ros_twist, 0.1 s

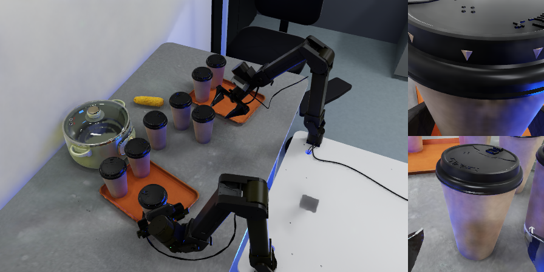R 369 -189 112, 41 84 -34, 90 -44 -1, 87. L 383 291 66, 76 -55 -35, -59 -81 2, 71. Camera -51 839 1111, 30 -63 -72, -90 -43 0

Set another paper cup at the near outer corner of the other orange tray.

right_twist: {linear: {x: 0.000, y: 0.000, z: 0.000}, angular: {x: 0.00, y: 0.00, z: 0.00}}
right_gripper: {position: 0.088}
left_twist: {linear: {x: 0.002, y: 0.002, z: 0.004}, angular: {x: -0.03, y: 0.00, z: 0.03}}
left_gripper: {position: 0.031}
